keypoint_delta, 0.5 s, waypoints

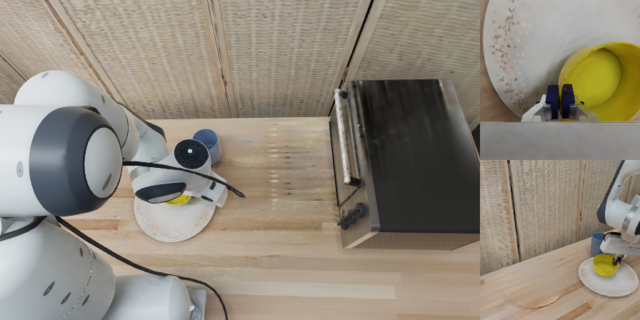R -198 867 326, -20 98 8, -90 -22 38, 4. Camera 919, -6 89 44, 100 6 0

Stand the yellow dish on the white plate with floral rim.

R504509512497499502505501498
